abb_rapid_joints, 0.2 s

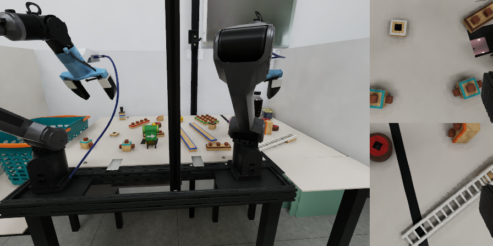R joints -32 42 -45 2 64 -21, 173 -382 200, 48 -27 -83, -23 -96 18, 96. L joints -27 43 -48 1 64 -9, 187 201 210, 51 -23 -83, -31 -95 7, 96. Camera -494 -54 318, 95 -8 -31, -9 -100 0
T_ROB_R: MoveAbsJ [-32.1,42.3,-45.4,2.2,64.0,-21.3], vmax, fine, tool0;
T_ROB_R: g_MoveTo 95.6;
T_ROB_L: MoveAbsJ [-27.3,43.4,-47.9,0.7,64.5,-8.5], vmax, fine, tool0;
T_ROB_L: g_MoveTo 95.6;

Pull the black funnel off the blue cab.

T_ROB_R: MoveAbsJ [-32.5,42.2,-44.8,1.9,63.2,-21.9], vmax, fine, tool0;
T_ROB_L: MoveAbsJ [-23.9,42.1,-45.9,0.2,63.4,-4.5], vmax, fine, tool0;
